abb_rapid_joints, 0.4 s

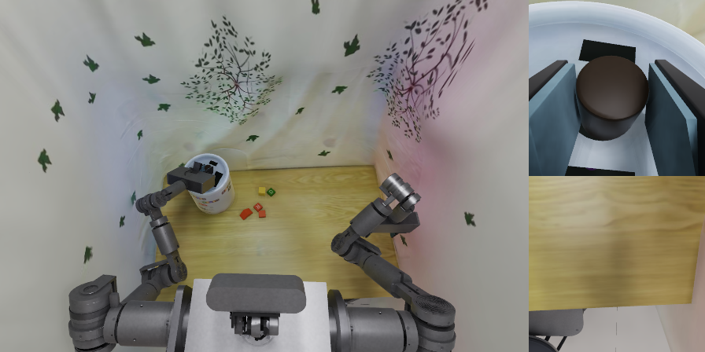R joints -52 107 121 -116 133 -133 125, 319 -411 231, 0 -1 -100, 2 -100 1, 82. L joints 51 99 68 88 -15 -82 -148, 561 237 237, 73 -35 -59, -33 -93 15, 28. Camera -19 -18 1266, 48 2 -88, 3 -100 -1
T_ROB_R: MoveAbsJ [-52.1,107.1,121.2,-116.0,133.3,-133.4,125.3], vmax, fine, tool0;
T_ROB_R: g_MoveTo 82.0;
T_ROB_L: MoveAbsJ [51.5,99.2,67.7,88.1,-15.4,-81.7,-147.9], vmax, fine, tool0;
T_ROB_L: g_MoveTo 28.1;

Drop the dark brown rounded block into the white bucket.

T_ROB_L: MoveAbsJ [51.4,99.6,68.3,88.2,-14.8,-82.0,-148.1], vmax, fine, tool0;
T_ROB_L: g_MoveTo 15.2;
